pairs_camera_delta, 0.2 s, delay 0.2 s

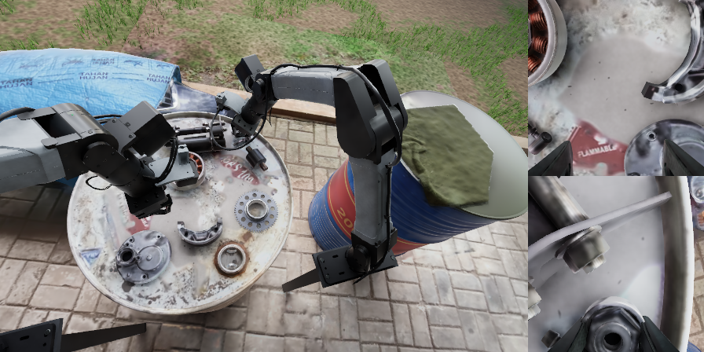R -81 -141 744, -48 31 82, 34 -80 50, 30. L -222 49 522, 4 41 91, 47 80 -39, 54. Camera 613, 12 -48 -87

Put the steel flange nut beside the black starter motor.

R: position x=-1 y=+0 z=+0 rotation rx=+0.0 ry=-0.1 rz=-0.1 grip=+18 | L: rotation rx=+0.1 ry=+0.0 rz=+0.0 grip=+1
